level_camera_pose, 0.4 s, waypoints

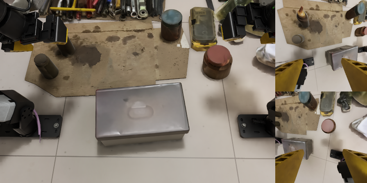R 236 477 394, -27 94 20, 96 26 10, 94. L -249 475 394, 31 93 22, 95 -30 -6, 94. Camera 707, -4 88 47, 100 5 0
R559619348473594520596526510094 L438619349531593522595470494094

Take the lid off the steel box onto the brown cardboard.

R527633326451587500587549505094 L464633322550586506586449505094
